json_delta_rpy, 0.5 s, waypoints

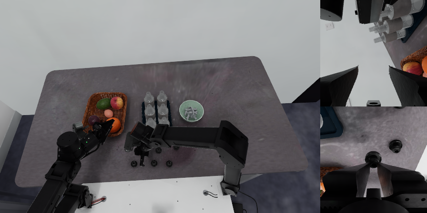R 189 73 79, 10 44 -89, -99 17 -2, 12. L 255 168 223, 73 -64 -25, -1 36 -93, 56. Camera -93 -15 920, 51 -3 -86, -9 -100 -1

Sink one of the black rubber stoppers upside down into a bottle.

{"right": {"position": {"x": -11.7, "y": -33.2, "z": 94.1}, "rotation": {"roll": 34.7, "pitch": -5.5, "yaw": -8.3}, "grip": 0.00}, "left": {"position": {"x": -35.8, "y": -98.9, "z": -6.5}, "rotation": {"roll": -22.7, "pitch": 2.3, "yaw": -22.1}, "grip": 0.64}}
